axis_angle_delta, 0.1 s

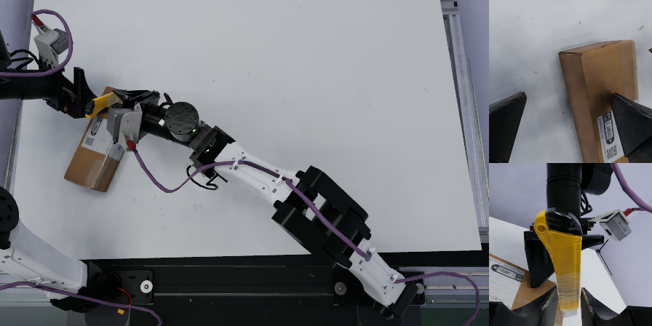R 390 264 146, 31 95 7, 77 -29 57, 22. L 423 353 70, 37 -58 -72, -48 -79 38, 95. Camera 144 0 749, 19 0 -98, 0 -100 0

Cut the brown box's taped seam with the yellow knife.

right position: -0.1 -0.1 -1.1; rotation: -0.72 0.69 0.00 1.1; gripper: 1.1
left position: -1.7 0.5 -2.4; rotation: 0.36 0.93 -0.02 5.5; gripper: 9.4
